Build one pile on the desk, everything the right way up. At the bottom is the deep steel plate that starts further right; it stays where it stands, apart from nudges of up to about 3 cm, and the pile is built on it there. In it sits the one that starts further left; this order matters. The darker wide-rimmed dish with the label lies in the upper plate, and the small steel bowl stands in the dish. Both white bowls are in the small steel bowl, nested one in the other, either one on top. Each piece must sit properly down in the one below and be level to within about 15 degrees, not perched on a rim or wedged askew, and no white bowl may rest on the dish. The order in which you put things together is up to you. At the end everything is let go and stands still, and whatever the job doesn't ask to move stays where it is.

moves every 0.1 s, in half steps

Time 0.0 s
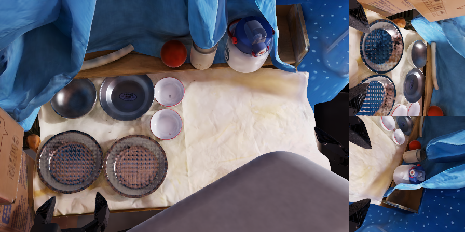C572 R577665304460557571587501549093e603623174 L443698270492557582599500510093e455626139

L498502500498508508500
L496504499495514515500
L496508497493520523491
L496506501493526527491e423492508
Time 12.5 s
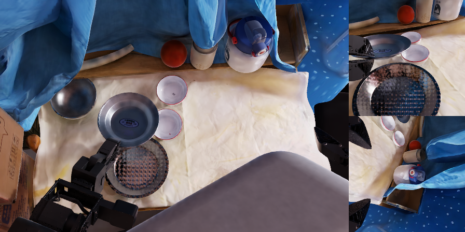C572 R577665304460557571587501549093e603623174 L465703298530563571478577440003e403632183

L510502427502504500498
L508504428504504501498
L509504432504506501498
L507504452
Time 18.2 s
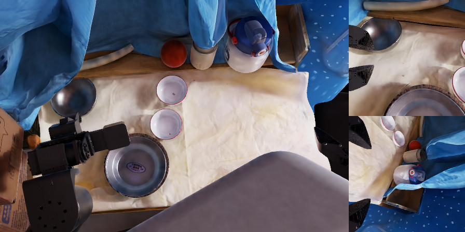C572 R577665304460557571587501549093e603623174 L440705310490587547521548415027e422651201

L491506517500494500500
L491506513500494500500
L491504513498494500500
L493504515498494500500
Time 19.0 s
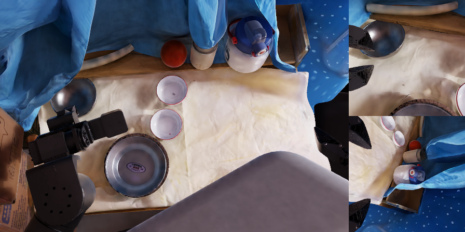C572 R577665304460557571587501549093e603623174 L437706314487588547527548417027e425653205

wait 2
L497518507498500498500
L495532513497500495500
Re529472499 L493538517
Re537464499 L492538519498498498500
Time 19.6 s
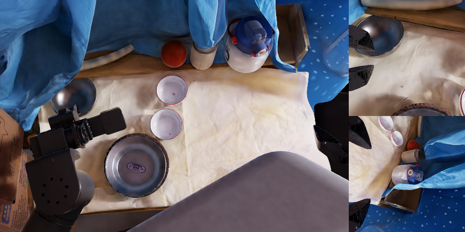C572 R577664305459557572587501549093e605621174 L437712317490588546528547416027e426653207

R503506494 L495536517
L495532517
Re534464503 L500518502500500500488
Re544456504 L503506484500500500488
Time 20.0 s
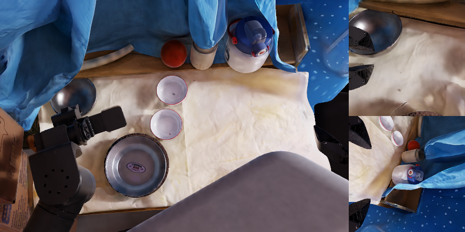C572 R577664305459557571587500549093e609617175 L437717319490589545528546416021e428654208

R503506496 L507502477500500498476
L507502475500500500482
Re529466506 L507500477498500500490
Re535458507 L508496481498500500494
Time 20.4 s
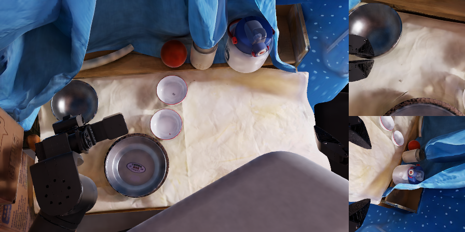C572 R577665305459557571587500549093e613613175 L438717315490589545529546416004e427654204

R491510496499492494500 L512474472500504500500
R479514502504484491500 L523458456498508502500
R477510502503486494500 L519470467498506502500
R478512500501486496494e538476524 L525476468498514502497
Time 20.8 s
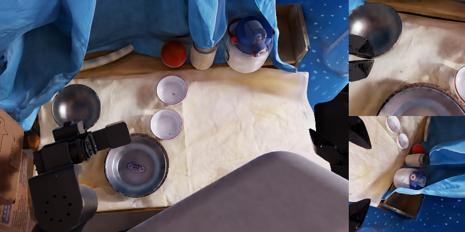C572 R575667305457558569582495556092e618610178 L441711308491589544525545414004e424652200

R473512501503482493494e545476531 L530472453493522503497
R471518501502480490494 L537466444491526502497
R465520499502478488493 L541470445491528504497
R461520503505474487495 L544476443491530504497
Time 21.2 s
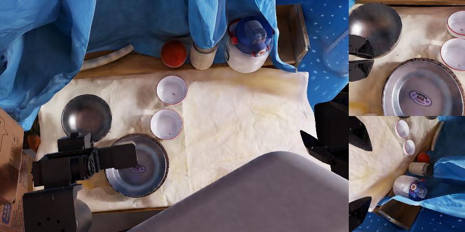C572 R570670305453561563572486568085e625608185 L448705298497592540508540409004e418649196

R461516503504478491500 L538484450493526503497
R461518503504478491494 L539492448491526502497
R457520502506472489495 L546496444489530504497
R463516501503478493500 L539498455491526502497
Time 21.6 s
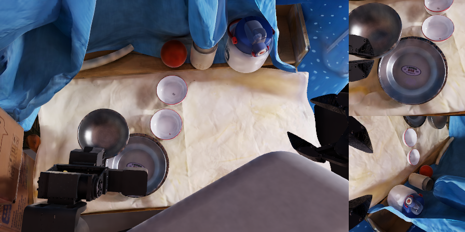C572 R564674306448564557558478578080e632607195 L456704288502594535490535407004e414645193

R464516499502480492494 L539498459493524503497
R463516501504478489495 L539500457491526504497
R463514501506478491500e535482564 L539500457491524502497
R474510499503486496500e522484543 L521498478496514501497
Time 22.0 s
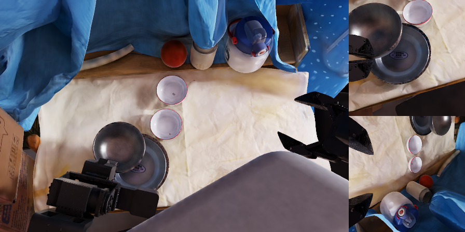C572 R558677307446567552545471584075e637606204 L463704281505596529475529408004e411643192

R478510496500488498495 L518498481498512502497
R478510496500488498500 L518500479498512502497
R476508497501488496500 L519500477496512501497
R478506496500490498500 L516500481496510501497
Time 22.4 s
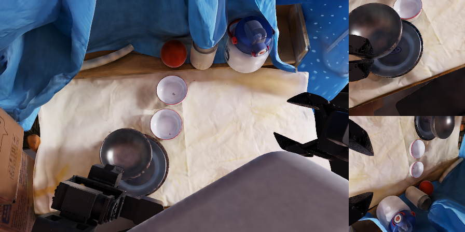C572 R556679307446569548538469587071e639605209 L466704277506596526467527409004e411643192

R478504496502492500500 L515500485498508502497
R480504496502494500500 L510498490498508502497
R482504497500494500500 L510498490498506502497
R484502497 L507498493500506500497
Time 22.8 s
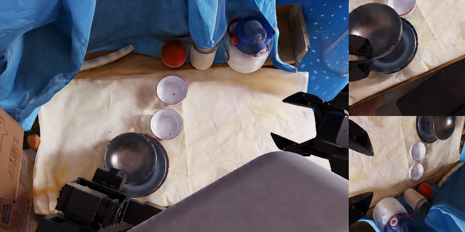C572 R555680307445570547534467588071e640605213 L468704275506597525463525411004e411643192

R484502497500494500500 L510498492500506500497
R485504495 L508498489498506502497
R485502495 L508500491
R489502496 L504498499
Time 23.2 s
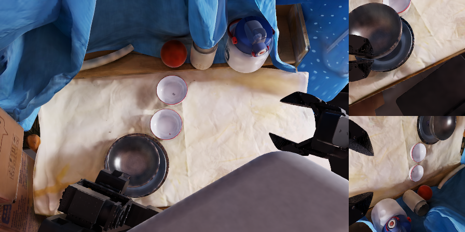C572 R554680307446570546532467589071e640605215 L469704273507597523460524411004e410642192

R489500496 Le493496505
R489500496
R489500494
R493502495
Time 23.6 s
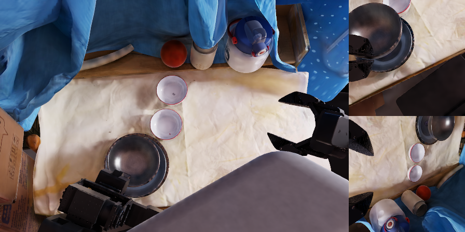C572 R553680307445570546532467589071e641605215 L469704273507597524460524412004e410642193

R497502495
hold
hold
hold
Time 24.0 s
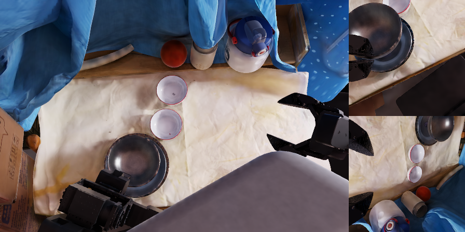C572 R553680307444570545532467589071e641604215 L469704273507597524460524412004e410642193

hold
R489506502503490494500 L500518498494502497497
R479512502504482491500 L501536496489502494497
R467520504505474487494 L492538500492500498497
R460524505505470483494 L491528504
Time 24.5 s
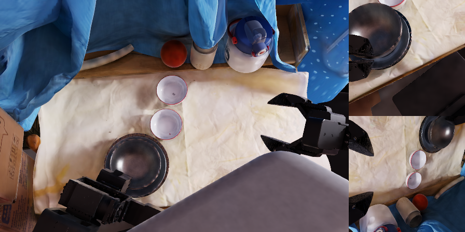C572 R548683307444573539517463592068e642602228 L469709273510598519460521411004e410642194

R458524504506466481491 L497516504498500500514
R458524504506466481494 L500508500498500500514
R460526507508468481492 L500502502500500500512
R460526505508466479494 L498500502500500500505
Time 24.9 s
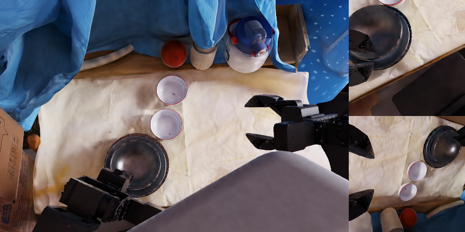C572 R539688308445578530491459591060e639591257 L469710273510598518460521411016e410642194

R469524504506468481492 L495472495
R471524503505472483494 L492442490
R476522499503478486500 L494436491
R469518500503476486495 L480442490509494498516
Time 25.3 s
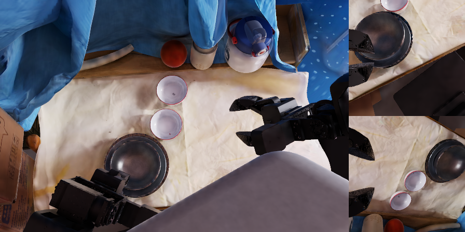C572 R533693308450583523470458586053e626578280 L468701271510598519460522411018e407639193

R467520504505472485500 L462444485517488495516
R473514503504480489500 L467460483513492498513
R471518503505478487494 L459478482515488497521
R465524503505472483495 L445484487526480493517
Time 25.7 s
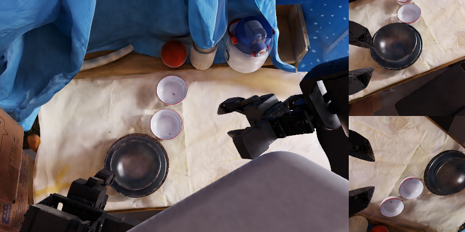C572 R528696308454587518454460579049e616576289 L462693270512594531468533411036e400630186

R456524506507466483492 L430488474525478495528
R456524506505466483494 L432488471525480495520
R456526504506468481492 L432488473525480495529
R454524505508468481495 L434488471525482495521
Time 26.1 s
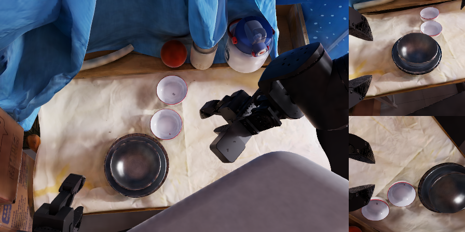C572 R519702309464593511430465562040e597574300 L448690267510584554487555417071e387600184

R456524504507466483493 L459492482515490499514e468390590
R456524506505466483495 L472492488507496503505e486440550
R475514505504480489500 L489498492
R475512505504484491494
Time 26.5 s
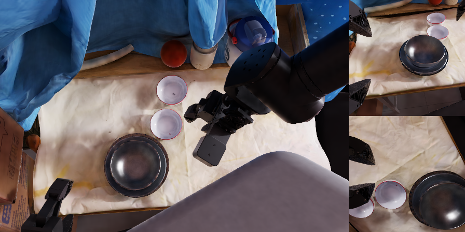C572 R512706310472596508416471546034e582575304 L443689266508581558490559420080e384588194

R477516504504482489495
R471514503504480491500
R483508503503488494500
R487506504503490494495
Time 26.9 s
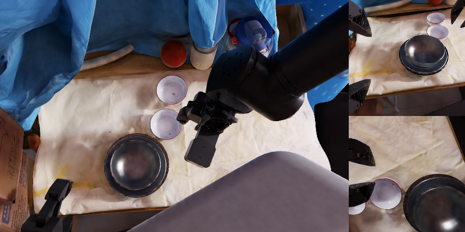C572 R508708310477597508410476536030e574575305 L443689265508581558490559420080e384588194

R487506502501490494495
R484506501501490494500
R487506504503492496500
R487506502503492496500e496514501
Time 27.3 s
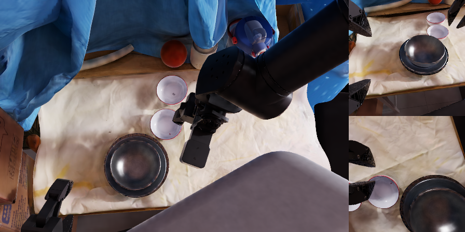C572 R506710310480598508407479530026e570576306 L443689265508581558490559420080e384588194

R490506500501492496500e500516502
R488504500500494498500
R491504502500494498500
R494502501
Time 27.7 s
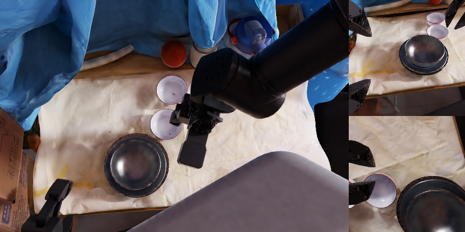C572 R504711310482598507405480526026e569578306 L444689265508581558490559420080e384588194

hold
hold
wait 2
R496518499502502498500
R492536498
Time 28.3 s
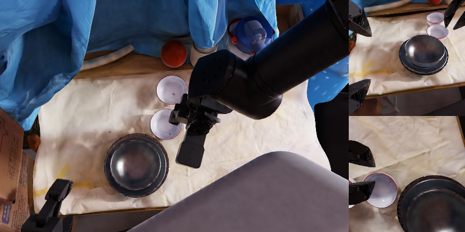C572 R504713311482598508405481526026e568580306 L444689265508581558490559420080e384588194

R491544494
R494542501e504550501
R497526504500500500474e510536500
R500510500498502502474
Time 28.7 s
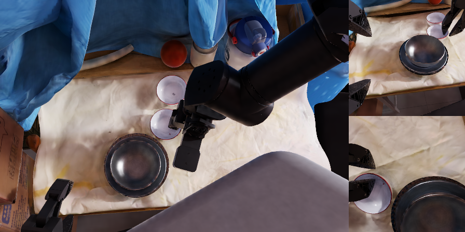C572 R503719310483598508405481525012e567587306 L444689265508581558490559420080e384588194

R498498502500502502482
hold
hold
hold
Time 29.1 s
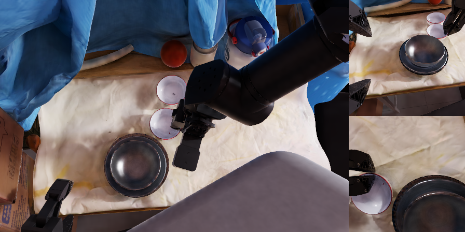C572 R503719311482598508405481526004e567587306 L444689265508581558490559420080e384588194

R501476494
R500452490498498500496
R491420484498496498496
R484402479498494498496
